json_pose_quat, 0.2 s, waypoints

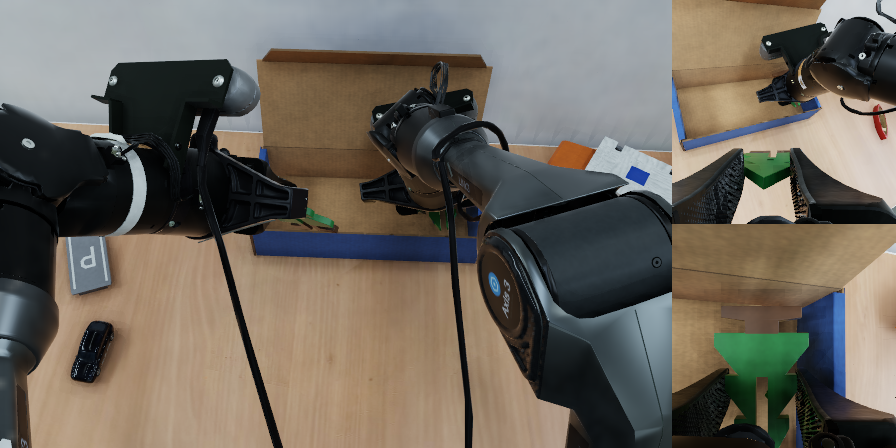R 426 -73 42, 35 -25 -90, 3 -96 28, 43. L 270 100 246, 52 -49 -70, -32 -87 37, 31. Camera -30 23 655, 56 4 -83, 7 -100 0
{"right": {"position": [0.426, -0.073, 0.042], "rotation": [0.134, 0.975, 0.038, 0.176], "gripper": 0.043}, "left": {"position": [0.270, 0.100, 0.246], "rotation": [0.236, 0.916, -0.095, 0.311], "gripper": 0.031}}

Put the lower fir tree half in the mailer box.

{"right": {"position": [0.424, -0.074, 0.031], "rotation": [0.134, 0.975, 0.031, 0.173], "gripper": 0.000}, "left": {"gripper": 0.000}}
